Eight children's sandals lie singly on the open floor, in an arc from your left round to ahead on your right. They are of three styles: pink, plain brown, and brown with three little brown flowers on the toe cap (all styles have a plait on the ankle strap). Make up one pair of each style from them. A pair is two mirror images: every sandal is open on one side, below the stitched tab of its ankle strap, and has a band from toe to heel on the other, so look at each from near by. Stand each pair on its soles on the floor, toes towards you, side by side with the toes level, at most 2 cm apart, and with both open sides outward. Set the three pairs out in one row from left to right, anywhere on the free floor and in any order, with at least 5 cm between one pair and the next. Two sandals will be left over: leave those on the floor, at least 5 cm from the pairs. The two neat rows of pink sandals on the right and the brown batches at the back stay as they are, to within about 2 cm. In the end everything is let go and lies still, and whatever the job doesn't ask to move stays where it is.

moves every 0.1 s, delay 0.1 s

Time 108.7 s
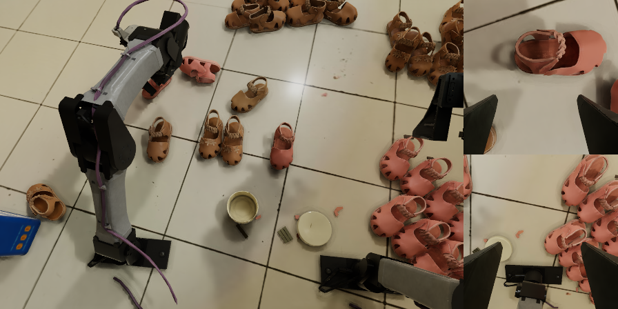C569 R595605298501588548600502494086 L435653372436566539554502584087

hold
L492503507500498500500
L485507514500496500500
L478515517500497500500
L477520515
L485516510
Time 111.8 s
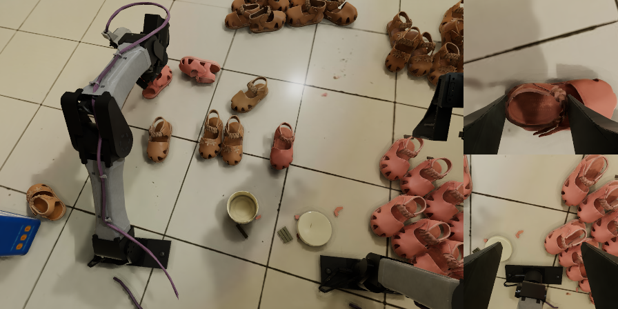C569 R595605298501588548600502494086 L420663382434565538550501586063

L502508497498501499504
L502508497
L502508497
L503508497
L502508497
L502507497
L502507497
L502507497
L502507497
L502506497
L503506497
L502506497
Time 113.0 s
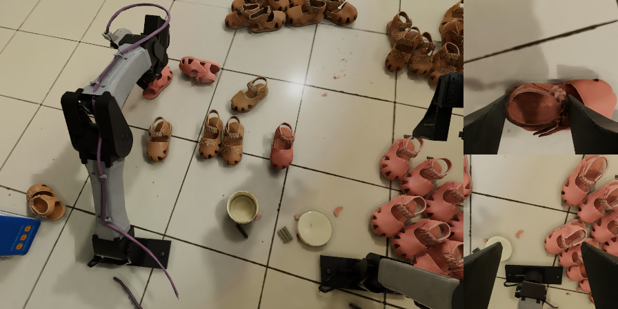C569 R595605298501588548600502494086 L420664382434565538550501586063

L502506497
L502506497
L502506497
L502506497
L502506497
L502506497
L503490498499501499500
L504475500501502499500
L507452501504503498500
L511431502507505498500
L522418500509510496500
L520426503511509497500
L527421498511512496500
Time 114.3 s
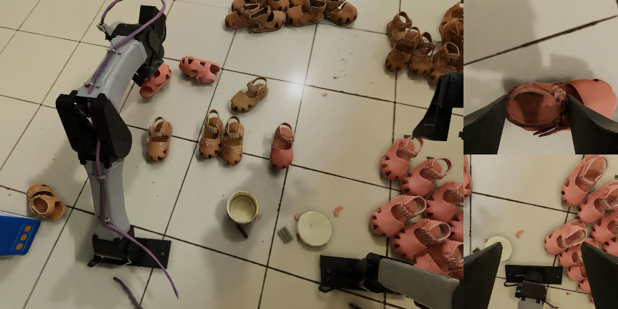C569 R595605298501588548600502494086 L421655380436568537554504584063

L538436493508517495500
L548448489505522494500
L540459490504518494500
L541469489501519495500
L543476489500521495500
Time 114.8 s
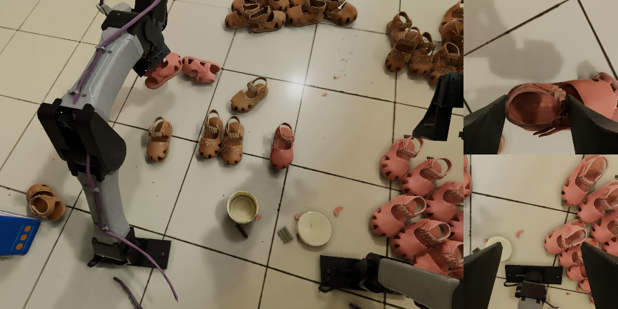C569 R595605298501588548600502494086 L433642377449570550569499572063

L536477490502518496500
L541472489503520495500
L543469487503522495500
L536469489504518495500
L540469488503520495500
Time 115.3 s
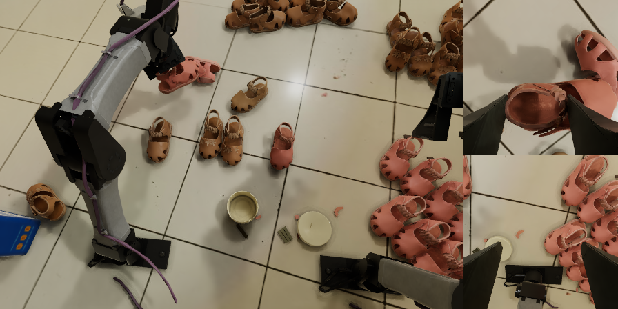C569 R595605298501588548600502494086 L446643373465575556584499555063

L543470486503522495500
L536472488504519496500
L540470486504521496500
L543469484504523495500
L535470487505518496500
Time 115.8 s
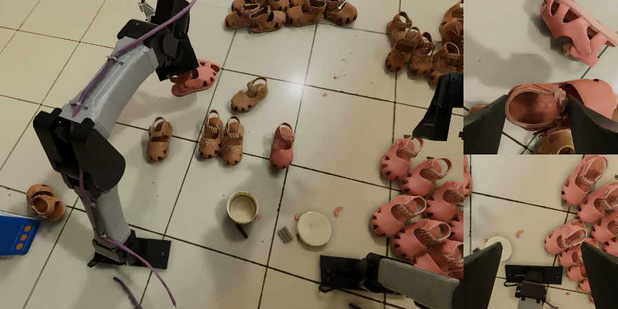C569 R595605298501588548600502494086 L459641369481578560594497534063

L539470485505521495500
L541470483505523495500
L534470485505519495500
L539469483505521495500
L542469482506523495500
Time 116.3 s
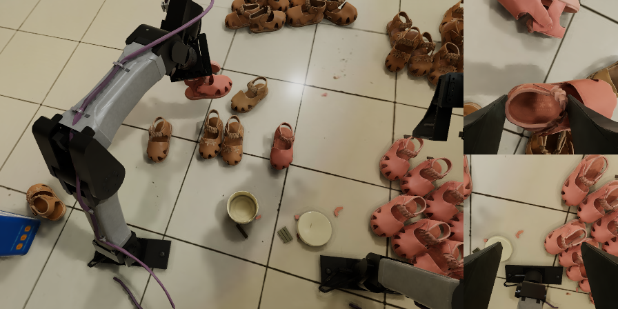C569 R595605298501588548600502494086 L471640365498579561599494511063

L535470485506519495500
L538470483506521495500
L541469482506523494500
L533470484506519495500
L535469483507520494500
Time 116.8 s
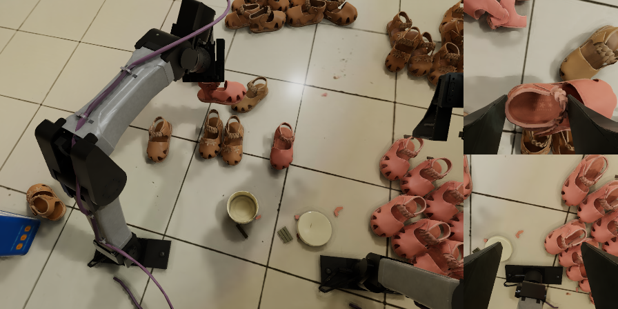C569 R595605298501588548600502494086 L483639361514579560599492488063

L533468484507519494500
L533468483507519494500
L527469485506515495500
L524469487507513495500
L522469488507512495500
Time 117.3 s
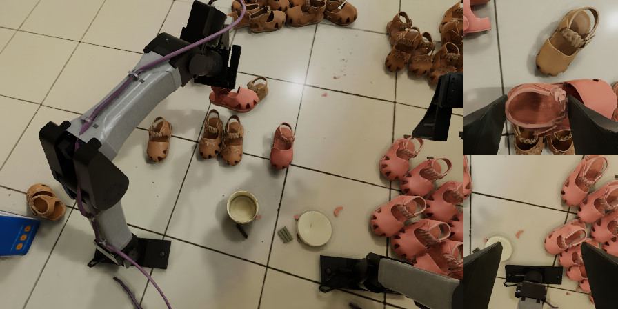C569 R595605298501588548600502494086 L492639357527578557595490469063

L521469489507511494500
L520469488506510494500
L519469489506510494500
L518469489506509495500
L519469489506509495500
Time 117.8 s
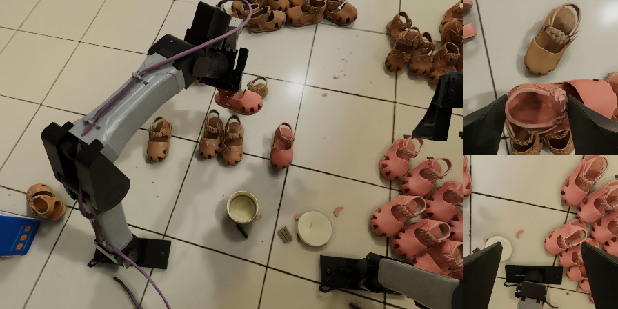C569 R595605298501588548600502494086 L496638355533577555591489460063

L519468490507509494500
L516469492507507494500
L513469493506506494500
L510470492505504495500
L510470493505504495500
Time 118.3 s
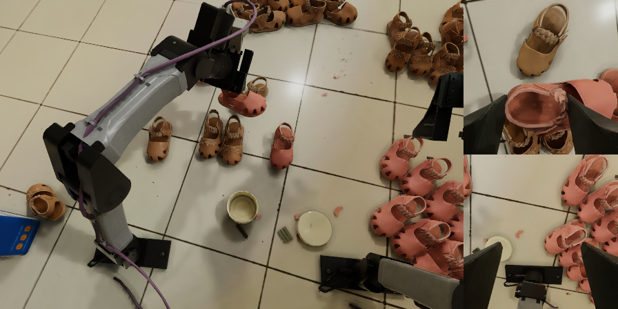C569 R595605298501588548600502494086 L499638354537576554589489455063

L509470493505504495500
L509470493505504495500
L509470493505503495500
L509470493505503495500
L509471493505503495500
L509470494505503495500
L509471493505503495500
L509470493505503495500
L509471493505503495500
L509470493505503495500
L509470493505503495500
L509471493505503495500
L509470493505503495500
L509471493505503495500
L509470493505503495500
L509471493505503495500
L509471493505503495500
L509470493505503495500
L509471493505503495500
L509471493505503495500
L509471493505503495500
L509471493505503495500
L523469488507511494500
L536469483508519494500
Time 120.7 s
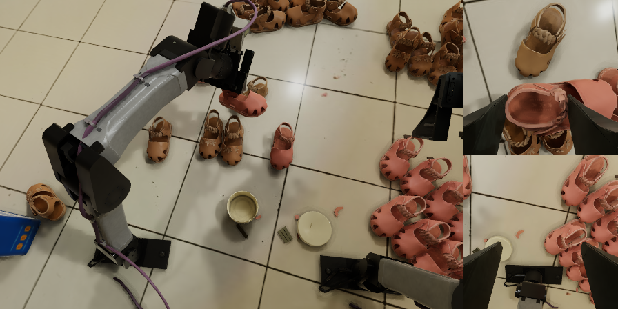C569 R595605298501588548600502494086 L500636354538575554588488454063

L544474480508524494500
L546479481508527494500
L547480483509527494500
L547482484509527494500
L548487483509528494500
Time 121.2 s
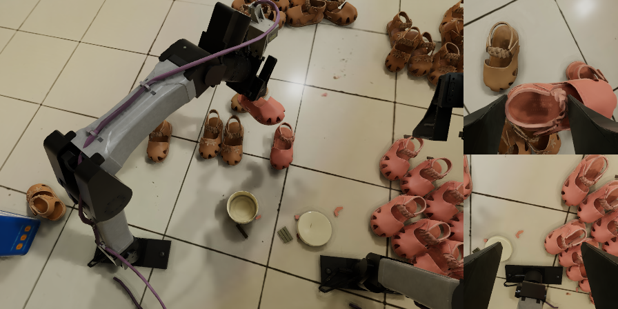C569 R595605298501588548600502494086 L515629346558568546570488429063

L548493482508528495500
L547499481508528496500
L548499481508527495500
L547497480509527494500
L546495479509527494500
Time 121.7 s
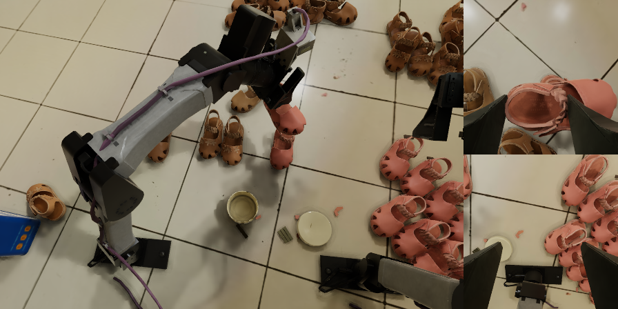C569 R595605298501588548600502494086 L532626338575559530542493409063

L546495479509527493500
L547496480510527493500
L544509482508526495500
L541522484506524496500
L533527487504519498500
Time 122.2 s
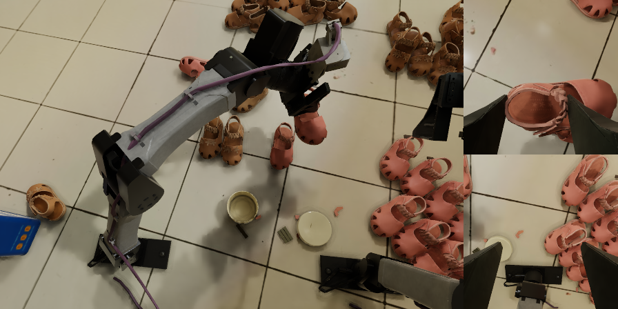C569 R595605298501588548600502494086 L548624331586550511511502401063

L525535491501514500500
L519537494500511501500
L517541495499509502500
L514533496499507502500
L511537496497505503500
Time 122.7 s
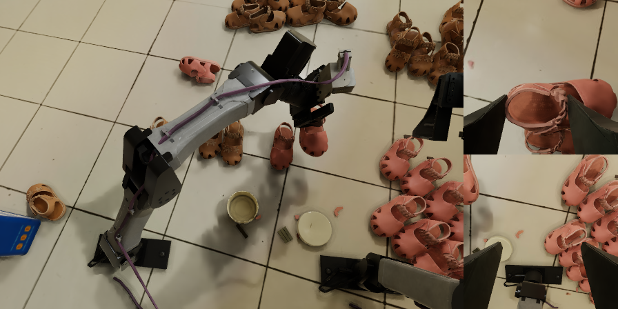C569 R595605298501588548600502494086 L555638328585553498496503400063

L509537496497505503500
L508539496497504503500
L507533496497504503500
L504534495496503504500
L503534494496503504500
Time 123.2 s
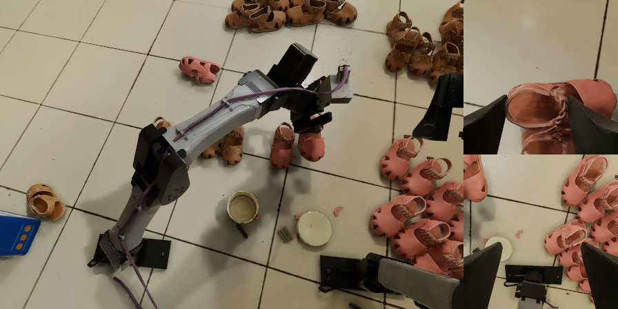C569 R595605298501588548600502494086 L556647328583555495493501400063

L502534494495502504500
L502534494495502504500
L502533494495502504500
L502532494496502504500
L502531494496502504500
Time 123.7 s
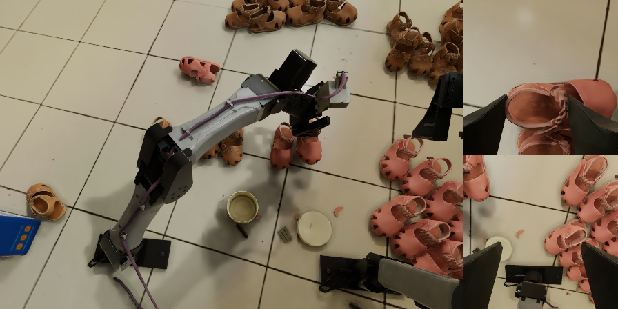C569 R595605298501588548600502494086 L556652327582557494493499400063

L502530494496502503500
L501531494496502504500
L501528494496502503500
L501525495496502503500
L501523495497502503500
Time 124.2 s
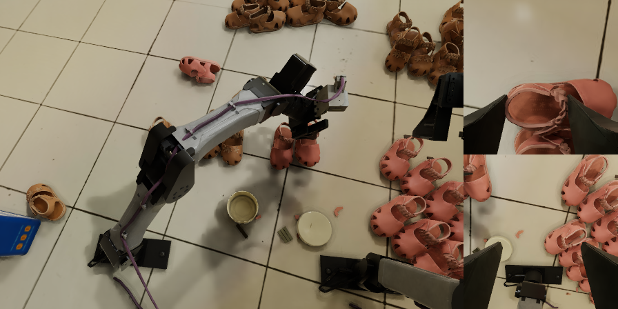C569 R595605298501588548600502494086 L556655327581559493492498400063

L502521495497502502500
L502520495497502502500
L502520495497502502500
L502520495497502502500
L502520495497502502500
L502520495497502502500
L502520495496502502500
L502517495497501502500
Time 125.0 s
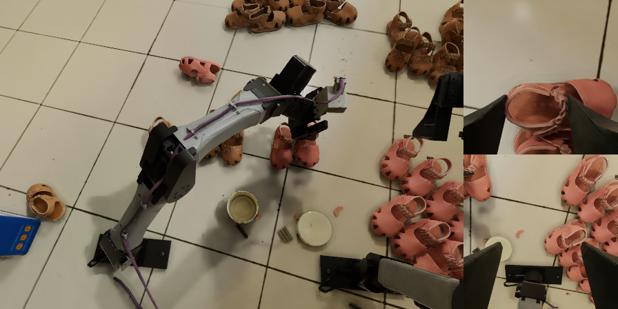C569 R595605298501588548600502494086 L556657327580559492492497400063

L501510497
L501503498
L500503499
L500503499
L500503499
L500503499
L500503499
L500502499
hold
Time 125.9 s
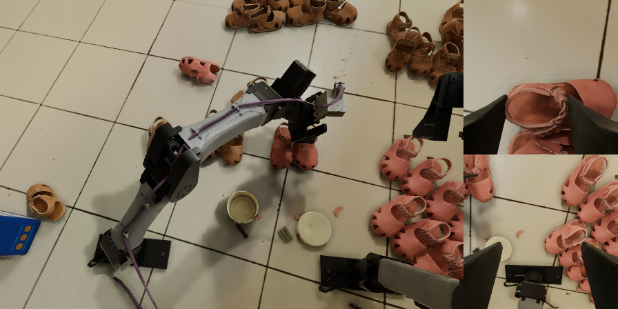C569 R595605298501588548600502494086 L556660326579560490491496400063

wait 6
L499503501498496499500
L497504503496493498500
L495506501495493499500
L494502501496494500500
L493505500497496501500
L493507500497497502500
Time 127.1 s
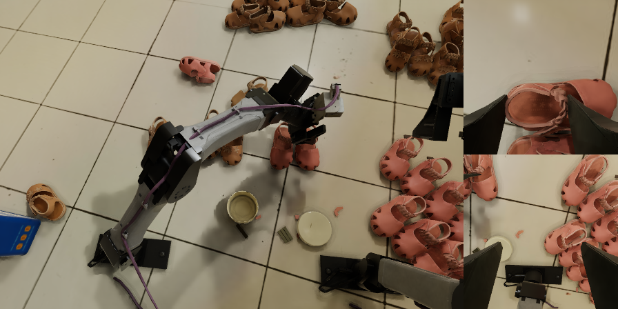C569 R595605298501588548600502494086 L557663327582557493494496400063

L493507500497497502500
L493507500497497502500
L493507500497497503525
L493507500497497503525
L494505501497497503515
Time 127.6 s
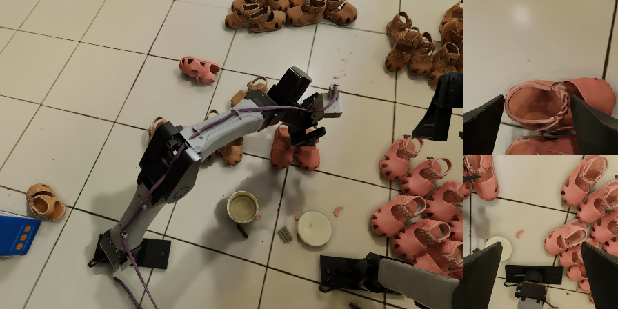C569 R595605298501588548600502494086 L557663326582556493495495400079

L495503502498498502500
L495502503499498502500
L495502503499498502500
L488492503499498502500
L480481504499498502500
L471465504
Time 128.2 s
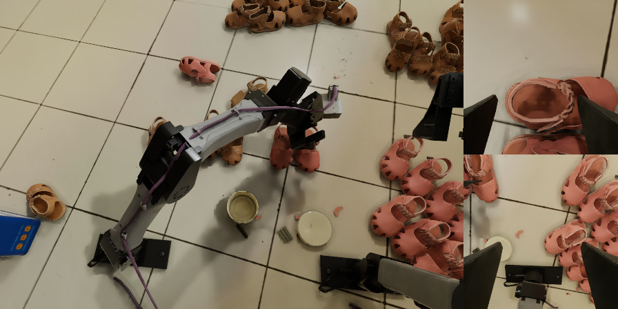C569 R595605298501588548600502494086 L556664325581558492496493400087

L464447506
L462449522504493498500
L463457534507487497500
L466470534506486498500
L465480535505483500500
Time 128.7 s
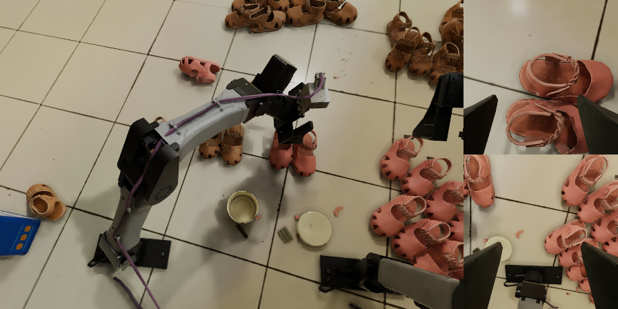C569 R595605298501588548600502494086 L545656328580560495501491400087

L462482537504480500500
L463479535505481500500
L461475537505479500500
L460475539506478499500
L464476535505480499500
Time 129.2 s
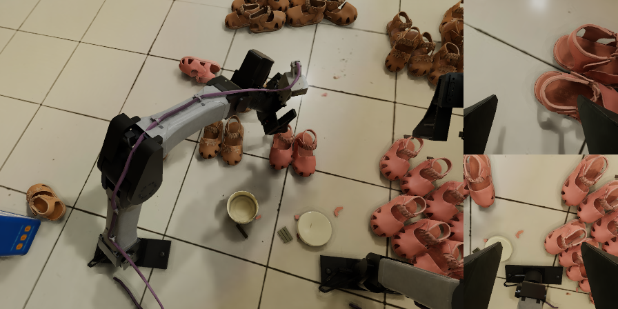C569 R595605298501588548600502494086 L533657338579561511520493402087

L462477536504479500500
L460478538505478500500
L463477535505480499500
L461477536505479499500
L462477535505479499500
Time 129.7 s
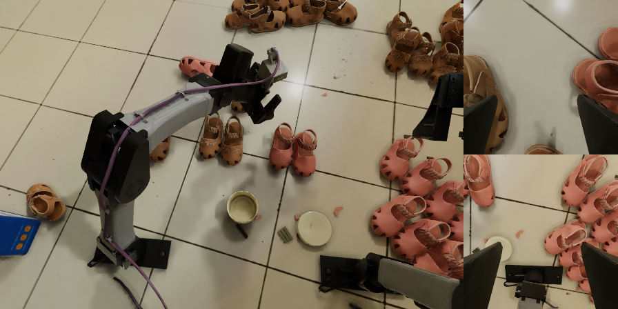C569 R595605298501588548600502494086 L522657349574561529540495409087

L463477533505480499500
L471477525505484499500
L476482520505487498500
L479486517505489498500
L479489516504489499500
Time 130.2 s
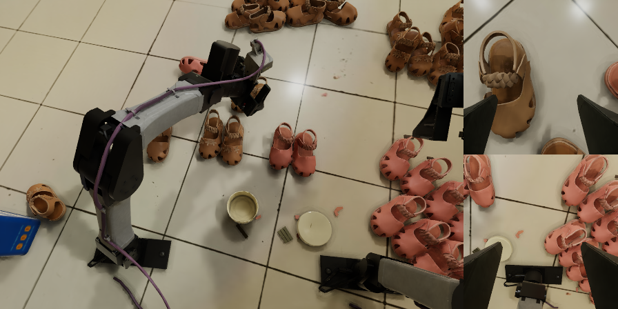C569 R595605298501588548600502494086 L514658357568561541554496416087

L479489516504490499500
L481487515504490499500
L481488514504491499500
L482488514504491499500
L482488514504492500500
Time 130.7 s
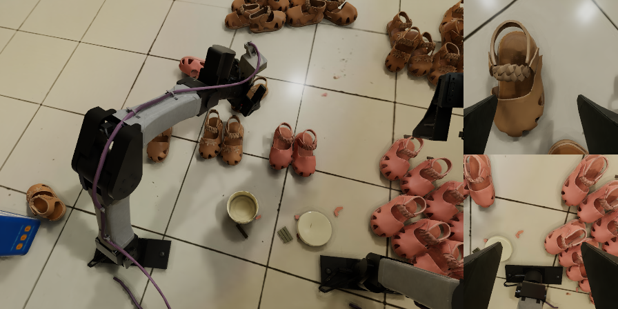C569 R595605298501588548600502494086 L511661359566560545558497419087

L482488514503492500500
L484487513503492500500
L485487511503493499500
L486487510503494500500
L487487509503494500500
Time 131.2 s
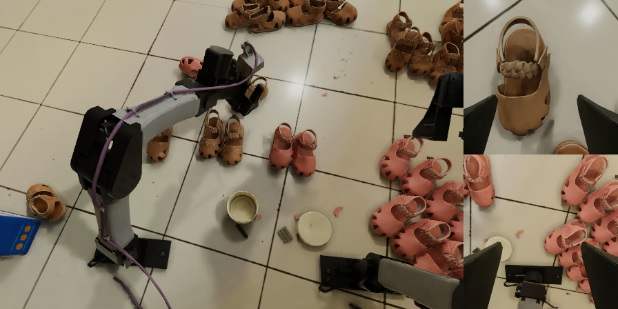C569 R595605298501588548600502494086 L510662360565560547560497420087

L487485510503494500500
L487485510503494500500
L488485510503495500500
L488485510503495499500
L488485510503495499500
L488485510503495500500
L488485509503495500500
L488485509503495499500
L488485509503495499500
L488485509503495500500
L488485510503495500500
L488484510503495499500
L488484510503495499500
L489484510503495499500
L489484509503495499500
L489484509503495499500
L489484509503495500500
L489484509503495500500
L489484509503495499500
L489484510503495500500
L489484509503495500500
L489484510503495499500
L489484509503495499500
L489484509503495500500
L489484509503495500500
L489484510503495500500
L489484510504495500500
L489484510503495500500
L489484509503495500500
L489484510504495499500
L489484510503495500500
L489484509503495500500
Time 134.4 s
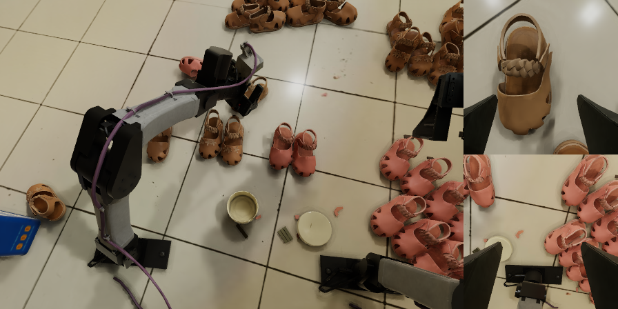C569 R595605298501588548600502494086 L509662360565560548561497421087

L489484509503495500500
L489484509503495500500
L489485509503495500500
L489484509503495500500
L490485508503496499500
L491484507503496499500
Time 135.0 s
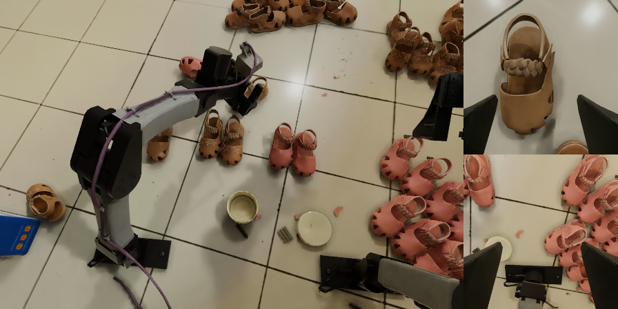C569 R595605298501588548600502494086 L509662361564560549562498421087

L491485507503496499500
L492485507503496499500
L492485506503496499500
L492485506503497499500
L492485506503497499500
L492484507503497499500
L492484507503497499500
L497478517504497499500
L502472528506498498500
L503472528506498498500
L499484521505498499500
L503506517
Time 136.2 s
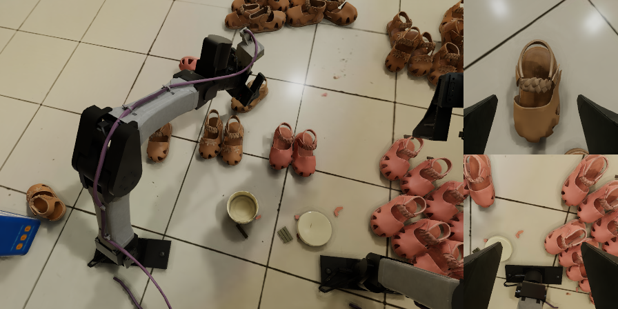C569 R595605298501588548600502494086 L510655365565556552563500422087

L511517521
L516519524
L517517522
L514510520
L514506516
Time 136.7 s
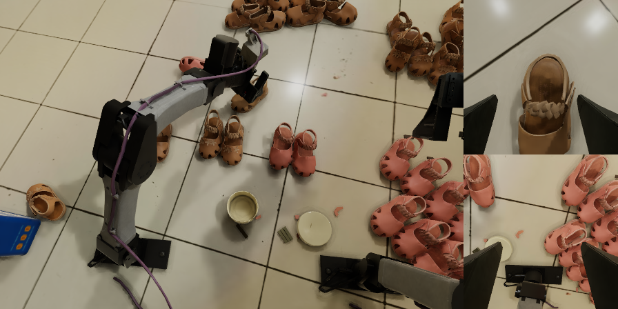C569 R595605298501588548600502494086 L514662372564557552563500422087

L513504511
L510503509
L507502507
L505500506
L504499505500498500494
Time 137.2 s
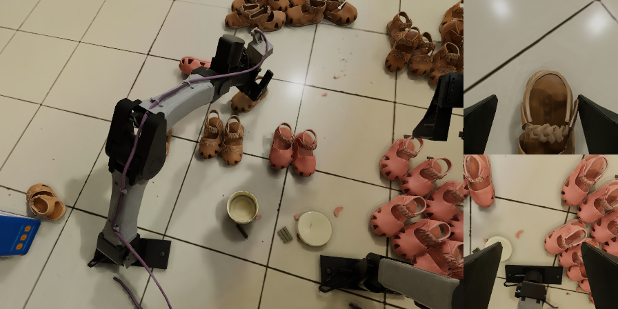C569 R595605298501588548600502494086 L517665375564556552563500422087

L504498505500498500494
L503499504500498500487
L503500504501499500487
L503500504501499500487
L503500504501499501487
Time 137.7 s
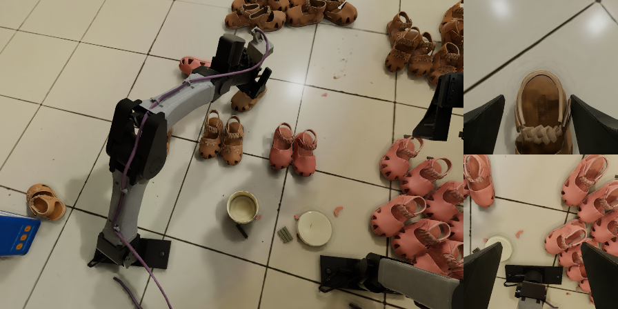C569 R595605298501588548600502494086 L517664375564556552563500423069

L503500504501499501487
L503500504501499500487
L503500504501499500487
L503500504501499500487
L503500504501499501487
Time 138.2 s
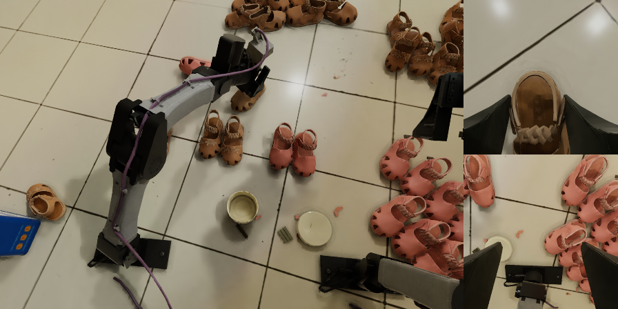C569 R595605298501588548600502494086 L517665375564556552563500423055

L503500504501499501494
L503499504501499500494
L503485505501499500494
L502472506501498500504
L497451505502497500500
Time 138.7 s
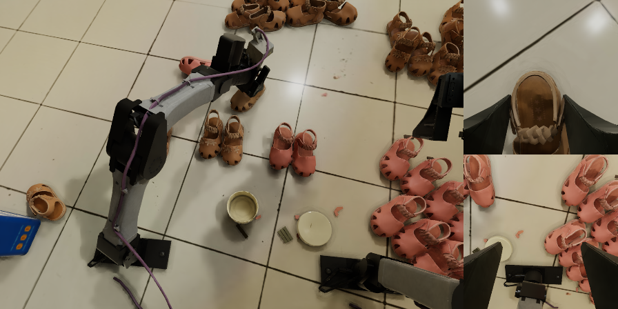C569 R595605298501588548600502494086 L517664375564558551563499423055

L492434505503496499500
L480433502505493498500
L472430502508491496500
L464433498508490496500
L468452501506491497500
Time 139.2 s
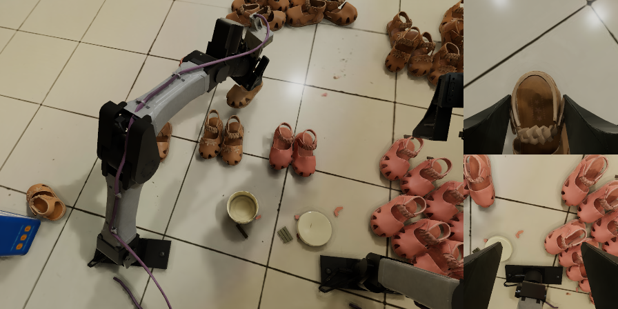C569 R595605298501588548600502494086 L514651372561560551565498424055

L463468500504490499500
L459479496503489500500
L452478493503488500500
L462472498505490498500
L461467499505490498500
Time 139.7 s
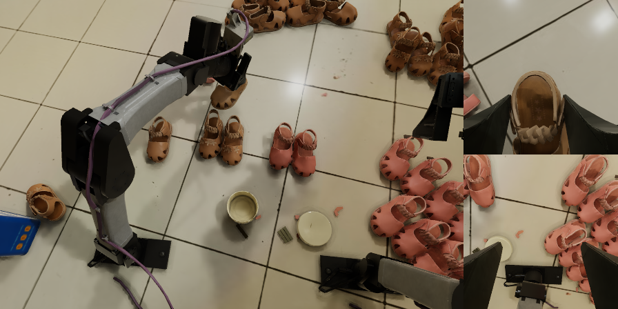C569 R595605298501588548600502494086 L500646368556560557572499431055

L459470496505489498500
L453473492504488499500
L462474496504490499500
L462473496504490499500
L459476493504489499500
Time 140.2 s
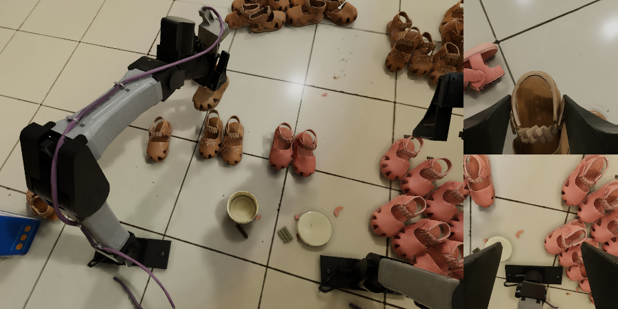C569 R595605298501588548600502494086 L487640365550559564579500438055

L453478490504488499500
L462477495504490499500
L462477495504490499500
L460479492504490499500
L452481489503488500500
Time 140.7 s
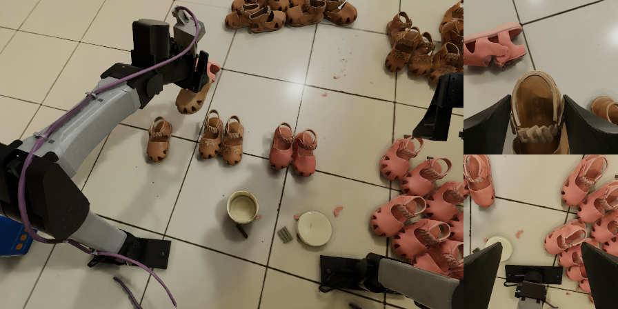C569 R595605298501588548600502494086 L473637361543558569585500447055

L463480493503490500500
L463480492503490500500
L460483488502490500500
L452484485502489500500
L463484490503491500500
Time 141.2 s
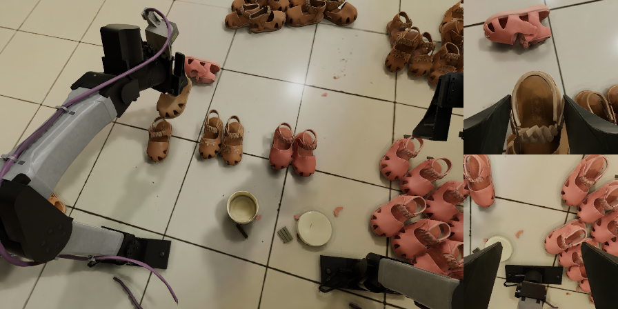C569 R595605298501588548600502494086 L458633357535558573590500457055

L464484489503491500500
L462486486501491500500
L454485484501489500500
L465484489503492500500
L467485487503493500500
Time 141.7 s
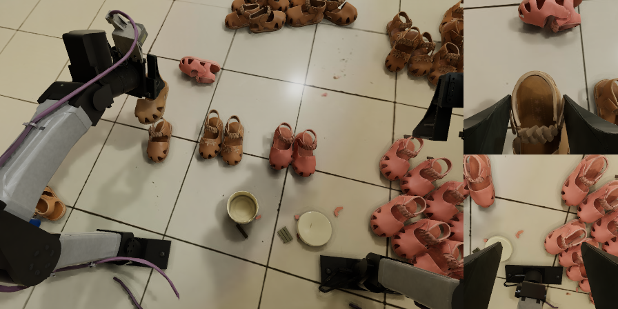C569 R595605298501588548600502494086 L443630353526557578595500468055

L464488484501492500500
L457487482501491500500
L468486487502493501500
L470496489503495501500
L468508490502495501500
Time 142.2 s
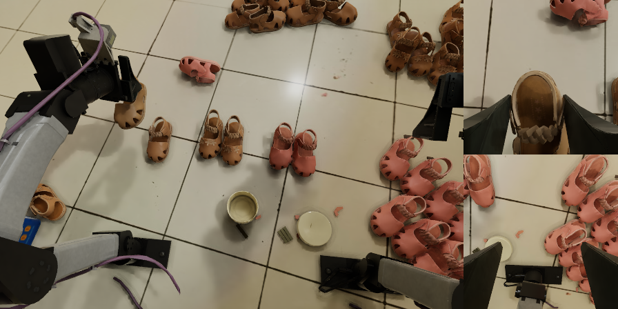C569 R595605298501588548600502494086 L430627348517557580598499479055

L464513491502494501500
L474519495502495502500
L483524498503498502500
L488531498502499502500
L489524497
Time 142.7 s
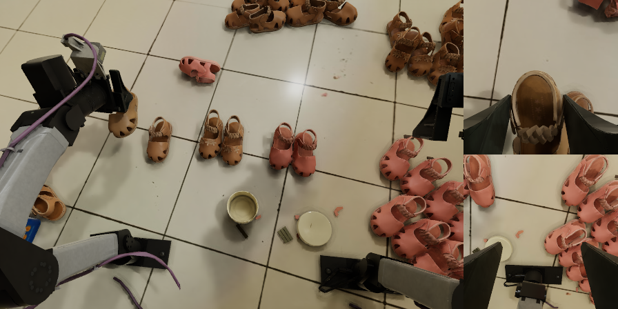C569 R595605298501588548600502494086 L420637347512556582599500486055

L492528496
L493531497
L493536495499499501500
L494528494
L495521495
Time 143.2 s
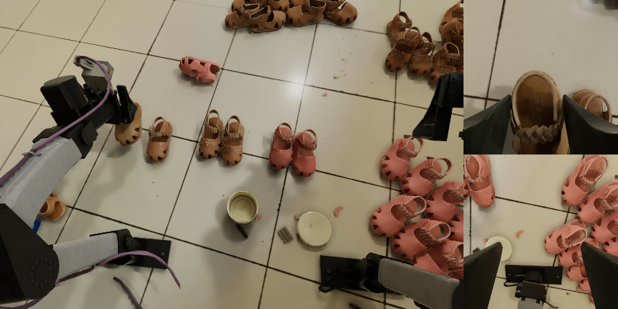C569 R595605298501588548600502494086 L419649345511555583599500487055

L494517496
L494518496
L495517495
L495514496
L495511497
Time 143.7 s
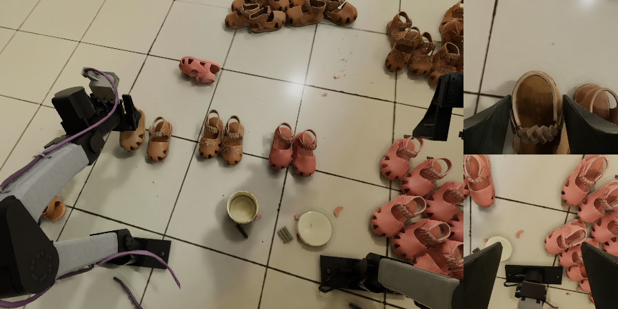C569 R595605298501588548600502494086 L419656344511555583599500487055

L495511497
L495511497
L495511496
L495508497
L495505498
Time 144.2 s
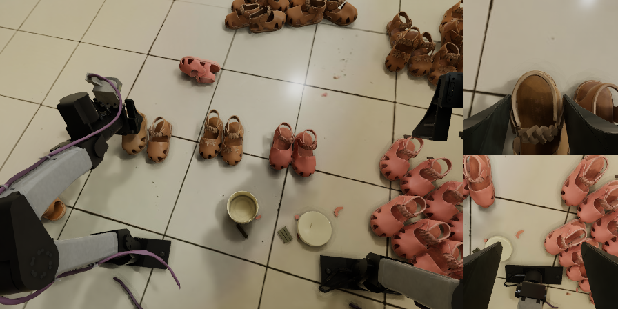C569 R595605298501588548600502494086 L419660342511556582599500487055

L495502500
L495502500
L495502500
L495502500
L495502500
L495502500
L495502499
L497501499
